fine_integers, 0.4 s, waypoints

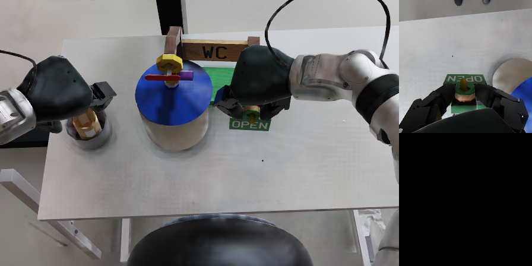R 348 -53 146, 0 1 -100, 5 100 2, 24, tips -14 70 131, -14 103 128, -50 44 61. L 331 215 163, 2 -1 -100, 50 -87 2, 53, tips 31 54 123, 34 116 129, 53 42 46. Camera -8 5 766, 46 3 -89, 1 -100 -3
34756,-5279,14577,837,31374,234,2435,-1392,6960,13095,-1447,10291,12840,-4997,4389,6134,33150,21493,16269,30238,8036,246,5253,3104,5428,12267,3374,11623,12859,5280,4154,4610

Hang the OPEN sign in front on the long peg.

34758,-5381,14423,830,31378,115,4387,-1391,6967,13092,-1447,10292,12841,-4996,4390,6122,33157,21490,16272,30240,8013,250,5837,3097,5451,12268,3372,11618,12859,5280,4155,4607
